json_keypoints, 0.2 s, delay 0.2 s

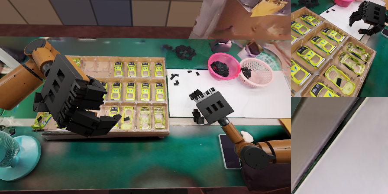R 465 -282 22, 26 -5 -97, -96 12 -26, 63, tips -97 -74 149, -112 -136 153, -89 -155 151, -37 -90 43, -19 -109 34. L 305 167 357, 1 -49 -87, -26 -84 47, 67, tips -95 70 152, -115 139 154, -91 159 152, -37 90 43, -19 109 34. Camera 180 44 776, 41 -4 -91, -3 -100 3
{"right": {"points": [434.5, -276.3, 137.9, 505.1, -286.8, 32.9, 425.8, -276.8, 11.3], "thumb": [-96.6, -74.5, 148.5], "index": [-112.4, -135.7, 153.0], "middle": [-88.6, -154.9, 151.5], "ring": [-37.0, -90.2, 42.8], "little": [-19.4, -109.3, 34.0]}, "left": {"points": [304.3, 226.1, 461.0, 293.8, 130.4, 377.1, 316.4, 203.7, 335.9], "thumb": [-95.5, 70.2, 152.4], "index": [-114.5, 139.5, 154.0], "middle": [-91.1, 159.2, 151.6], "ring": [-36.9, 90.5, 42.7], "little": [-18.7, 109.3, 34.3]}}

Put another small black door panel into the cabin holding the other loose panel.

{"right": {"points": [433.2, -276.8, 137.6, 503.3, -287.0, 32.4, 424.6, -277.1, 11.0], "thumb": [-96.5, -75.0, 148.0], "index": [-112.5, -135.7, 153.0], "middle": [-88.9, -155.3, 151.5], "ring": [-37.1, -90.5, 43.3], "little": [-19.3, -109.5, 34.6]}, "left": {"points": [304.3, 226.2, 461.0, 293.9, 130.9, 376.9, 316.2, 203.4, 336.1], "thumb": [-94.6, 70.7, 151.9], "index": [-115.2, 140.3, 153.9], "middle": [-91.3, 159.5, 151.7], "ring": [-36.8, 90.5, 43.0], "little": [-18.7, 109.4, 34.4]}}
